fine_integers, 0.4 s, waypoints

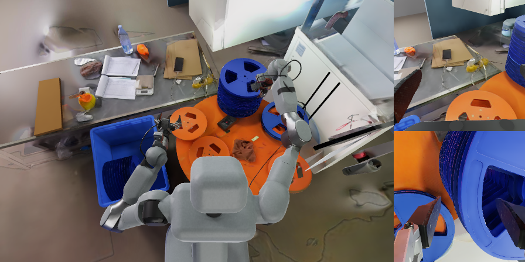R 735 -303 309, 27 9 -96, 91 31 29, 63. L 539 210 370, 95 -15 -26, -15 -99 0, 100. Camera -136 49 1463, 46 1 -89, 1 -100 -1
73502,-30312,30856,17137,24016,3563,6278,53873,21005,36988,24194,-1832,18473,10040

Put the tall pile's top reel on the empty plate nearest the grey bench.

74459,-30541,27824,17161,24014,3498,6194,53873,21005,36988,24194,-1832,18473,10040
